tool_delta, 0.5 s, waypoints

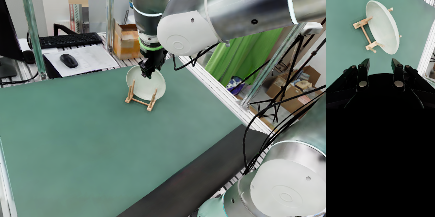R 78 482 682, 19 91 36, 61 -40 69, 45. Camera 718, 17 69 70, 97 -23 0

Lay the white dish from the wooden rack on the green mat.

R555528509449520457501
